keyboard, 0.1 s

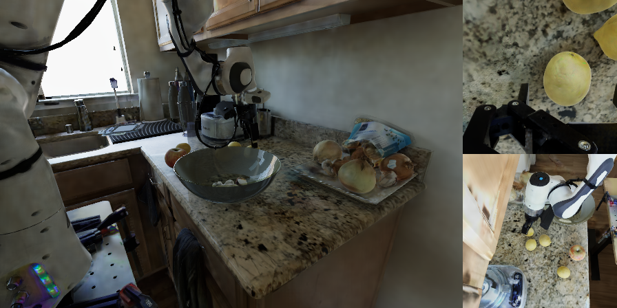R 66 279 831, 12 98 13, -25 -10 96, 88. Camera 348, -1 36 93, 100 3 0

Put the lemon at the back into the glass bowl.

> d1 f8 w1
